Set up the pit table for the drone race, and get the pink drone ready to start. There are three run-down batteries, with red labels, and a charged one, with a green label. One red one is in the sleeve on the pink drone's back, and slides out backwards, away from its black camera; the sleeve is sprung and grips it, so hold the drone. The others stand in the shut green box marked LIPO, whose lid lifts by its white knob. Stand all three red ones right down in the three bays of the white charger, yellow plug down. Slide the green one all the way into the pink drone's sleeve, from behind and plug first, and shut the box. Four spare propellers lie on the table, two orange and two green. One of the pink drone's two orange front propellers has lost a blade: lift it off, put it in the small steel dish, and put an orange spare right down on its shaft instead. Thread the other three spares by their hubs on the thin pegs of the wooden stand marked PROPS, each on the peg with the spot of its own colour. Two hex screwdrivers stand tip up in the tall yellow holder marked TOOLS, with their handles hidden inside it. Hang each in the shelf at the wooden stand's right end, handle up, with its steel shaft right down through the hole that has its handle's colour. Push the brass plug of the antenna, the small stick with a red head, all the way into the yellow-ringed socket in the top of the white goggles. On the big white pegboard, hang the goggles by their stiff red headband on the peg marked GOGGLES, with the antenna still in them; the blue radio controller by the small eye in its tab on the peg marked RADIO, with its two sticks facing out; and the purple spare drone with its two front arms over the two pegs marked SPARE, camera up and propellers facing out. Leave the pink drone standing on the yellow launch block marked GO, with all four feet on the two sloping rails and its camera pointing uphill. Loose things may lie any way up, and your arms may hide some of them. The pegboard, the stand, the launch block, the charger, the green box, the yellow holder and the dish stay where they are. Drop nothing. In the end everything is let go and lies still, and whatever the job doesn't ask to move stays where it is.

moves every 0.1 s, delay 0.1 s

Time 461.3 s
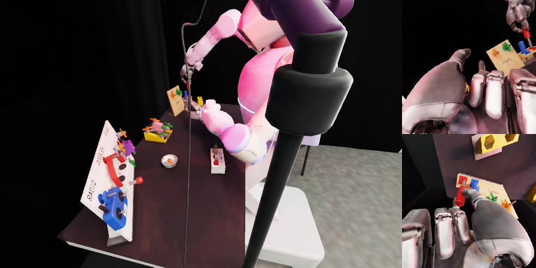C534 R476606579521597515557500418017e538508521 L480600487458450576485586549034e536591370

R501503500
R500503500
R500504500
R500504500
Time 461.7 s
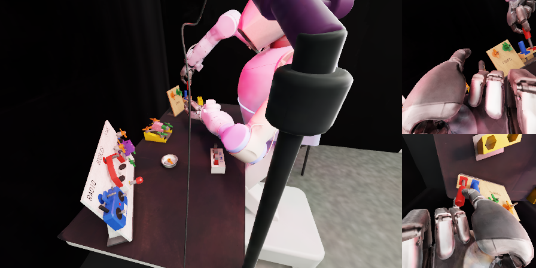C534 R476607579521597515557500418017e538508521 L480600487458450576485586549034e536591370

R500500500
R500500500
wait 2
R500493499
R500485499
R500482500
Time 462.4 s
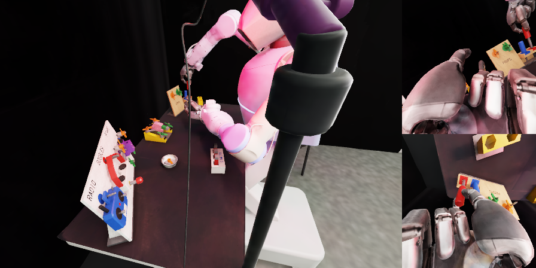C534 R476603579521597515557501418017e538507520 L480600487458450576485586549034e536591370

R501482500
R501490500
R500498500
hold
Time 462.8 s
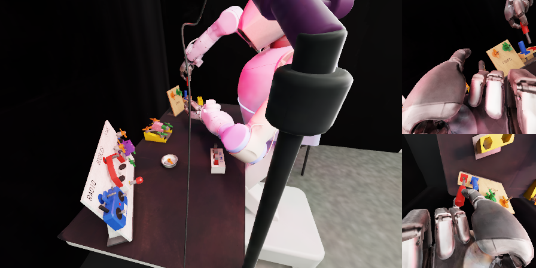C534 R476599579521597515557501418017e539505519 L480600487458450576485586549034e536591370

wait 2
R500501500
R500503500501500500500
R501504500
R500503500
R499503500501500501500
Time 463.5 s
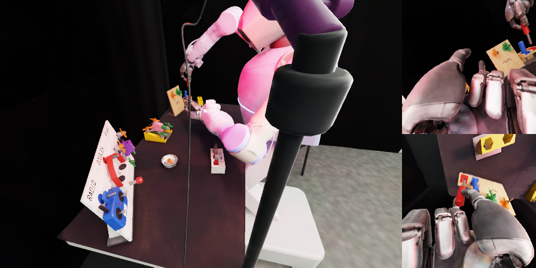C534 R476601579521596516557501418017e539505519 L480600487458450576485586549034e536591370

R499503500
R500503500
R500502500e503499505
R500503500501500501500e503499505
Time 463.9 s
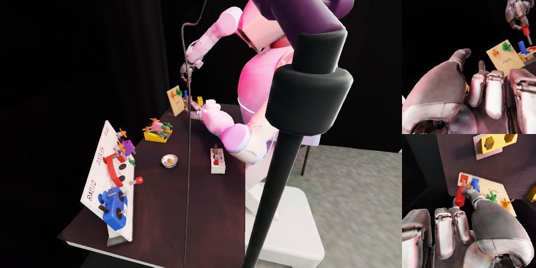C534 R476602579521596517557502418017e539505520 L480600487458450576485586549034e536591370

R500503501
R499504500501500501500
R499503500
R500502500
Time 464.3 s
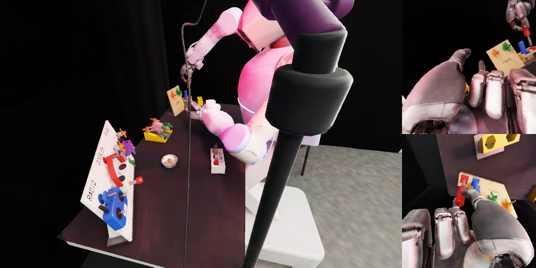C534 R477603579520596518557503418017e539506521 L480600487458450576485586549034e536591370

R500503500501500501500
R500504500
R499503500
R499502500501500501500
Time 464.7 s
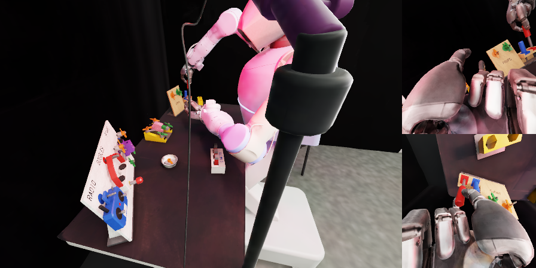C534 R477605579519596518557504418017e539506521 L480600487458450576485586549034e536591370

R500503500
R500504500
R499503500
R499502500
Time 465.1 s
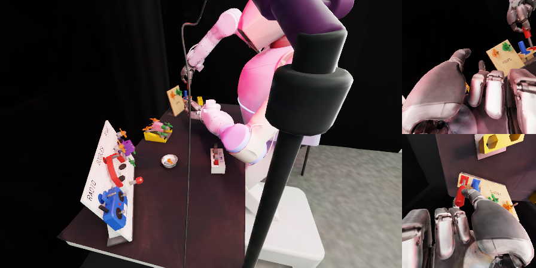C534 R477606579519596519557505418017e538507521 L480600487458450576485586549034e536591370

R499502501
R499503501
R500503500
R500503500
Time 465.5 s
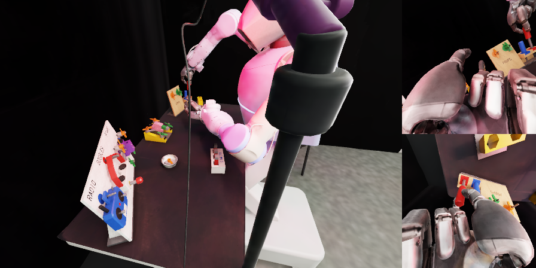C534 R477607579518596519557505418017e538508521 L480600487458450576485586549034e536591370

R500504500
R500505500
R500505500e501501505
R500504500e502501505
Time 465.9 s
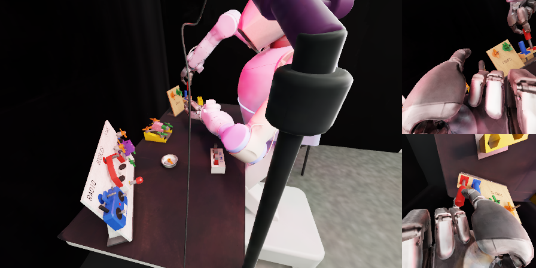C534 R476609579518596519557505418017e538508521 L480600487458450576485586549034e536591370

R500504500
R500504500
R500503500
R500504501
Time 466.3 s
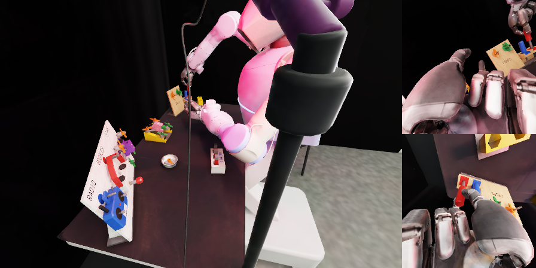C534 R477610579518596519557505418017e538509522 L480600487458450576485586549034e536591370

R500504501
R500504500
R499504500
R500504500
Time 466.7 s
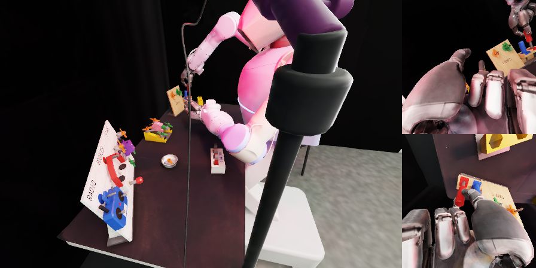C534 R477612579519596519558505418017e537510523 L480600487458450576485586549034e536591370

R500503500
R499503500
R500504500
R500504501
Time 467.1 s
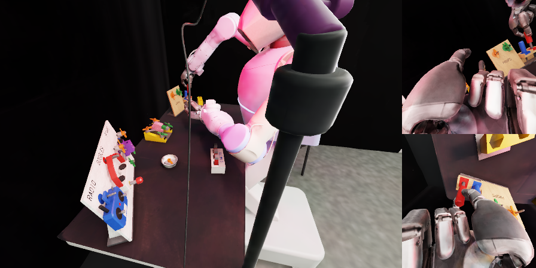C534 R477613579519596519558505418017e537511523 L480600487458450576485586549034e536591370

R500504501
R500504500
R499504500
R499504500
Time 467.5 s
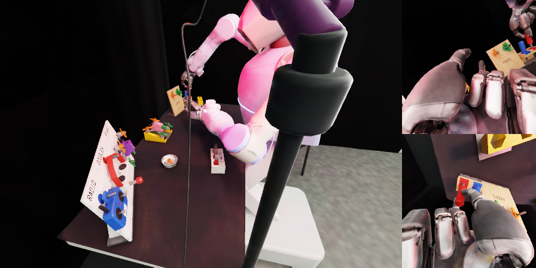C534 R477615579519596519558505418017e537512523 L480600487458450576485586549034e536591370

R500503500
R500503500
R500504501
R500504501
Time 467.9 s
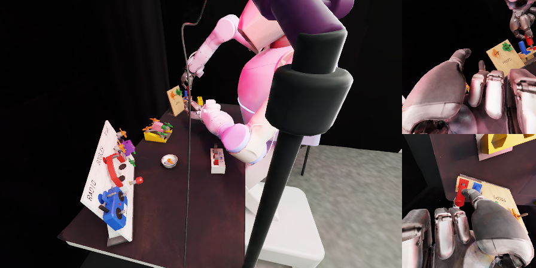C534 R477617579519596519557505418017e536513523 L480600487458450576485586549034e536591370

R499504500
R499503500
R500503500
R500504500
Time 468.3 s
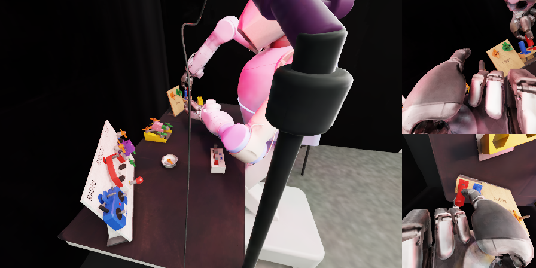C534 R477618579519596519558505418017e536515524 L480600487458450576485586549034e536591370

R499504501
R500504501
R500503500
R499503500
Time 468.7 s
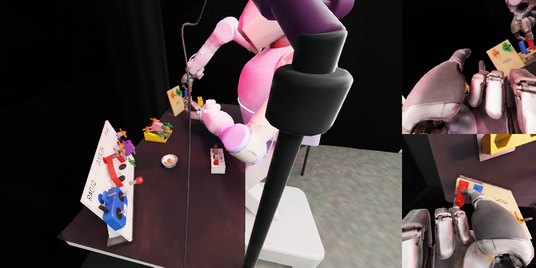C534 R477620579519596519558505418017e535516524 L480600487458450576485586549034e536591370

R499504500
R500504500
R500504501
R499503501
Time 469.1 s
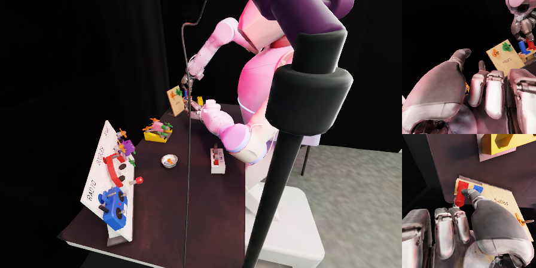C534 R477621579519596519558505418017e535517524 L480600487458450576485586549034e536591370

hold
hold
hold
hold
R500500500500500501514
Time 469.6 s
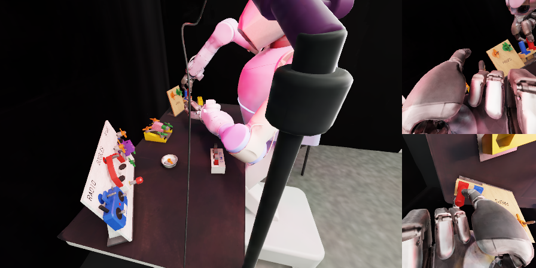C534 R477622579518596519557505418018e535517524 L480600487458450576485586549034e536591370

R500500500500500501509
R500500500500500500514
R500500500500500500511
R501500500500500500506
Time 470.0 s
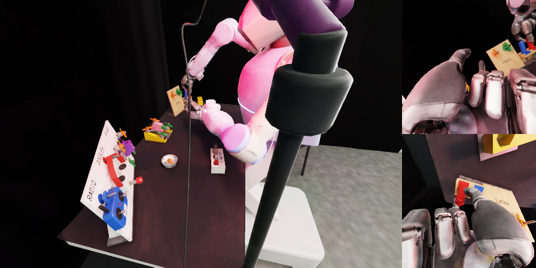C534 R476621579518596519557506418031e535517524 L480600487458450576485586549034e536591370

hold
hold
hold
R498490498
R497481497
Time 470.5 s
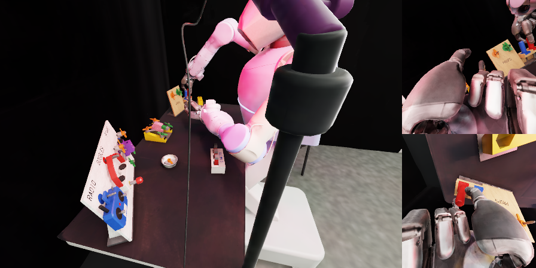C534 R476619578518597519557506418032e536515523 L480600487458450576485586549034e536591370

R497476497
R499476498
R499472499
R500469499
